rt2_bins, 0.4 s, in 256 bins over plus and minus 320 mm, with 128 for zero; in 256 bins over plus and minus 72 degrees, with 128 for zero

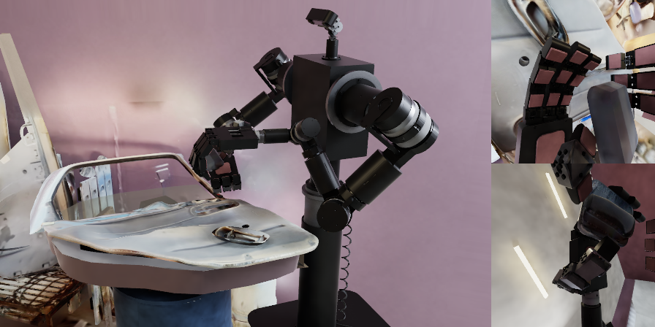R 478 7 391, 89 44 9, -45 87 22, 109, tips -41 86 161, 45 204 222, 41 232 198, 39 249 166. L 465 45 385, 44 -86 -25, -78 -51 37, 63, tips -30 -95 161, -6 -176 183, -17 -194 156, -27 -201 120. Camera 949 1674 999, -32 -88 -34, -94 34 0

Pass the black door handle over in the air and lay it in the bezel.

0 128 128 128 128 128 128 18 129 128 130 128 128 128 128 128 128 128 128 128 132 136 144 128 128 128 125 128 128 128 128 128 128 128 128 128 128 128 128
